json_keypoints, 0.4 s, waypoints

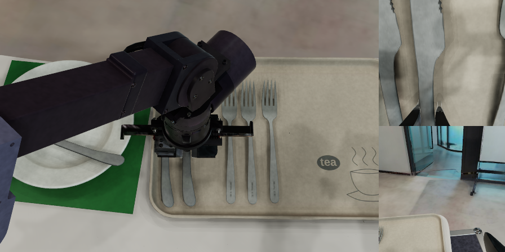R 247 -319 228, 99 -8 -8, -9 -100 -4, 88. L 362 -16 23, 9 0 -100, 0 -100 0, 13. Camera 73 -23 678, 45 0 -89, 1 -100 0
{"right": {"points": [127.8, -309.0, 237.3, 251.8, -265.3, 230.1, 242.3, -373.0, 226.0]}, "left": {"points": [351.5, -15.9, 142.5, 362.4, -32.7, 23.0, 362.5, 0.6, 23.0]}}

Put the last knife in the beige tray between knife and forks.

{"right": {"points": [127.8, -309.1, 237.5, 251.8, -265.4, 230.4, 242.3, -373.1, 226.3]}, "left": {"points": [350.3, -16.0, 136.9, 361.3, -39.4, 17.2, 361.4, 8.9, 17.6]}}
